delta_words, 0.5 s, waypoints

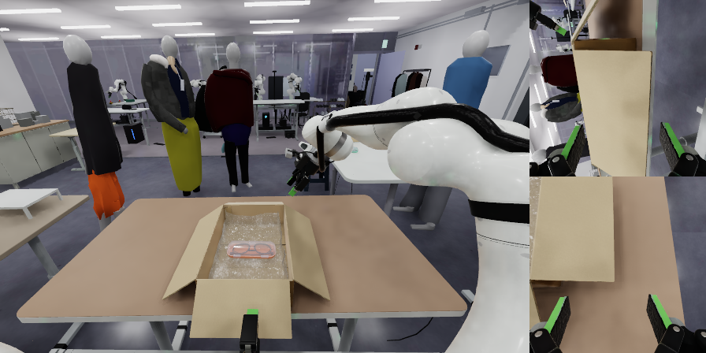R 100 434 802, -58 81 2, 3 0 100, 84. L -33 487 270, 1 34 94, -1 94 -34, 84. Camera 552, -1 42 91, 100 2 0

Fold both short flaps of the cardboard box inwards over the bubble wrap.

R down 70 away 9 tipleft 8 open 1
